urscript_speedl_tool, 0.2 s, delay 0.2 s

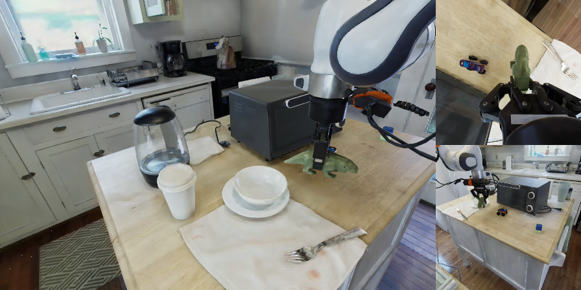R 227 316 468, 0 100 0, -42 0 -91, 40. Camera 413, -4 47 88, 100 8 0

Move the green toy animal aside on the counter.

speedl(in_tool([0.091, -0.061, -0.002, 0.00, 0.00, 0.71]), a=5)
rq_move(255)
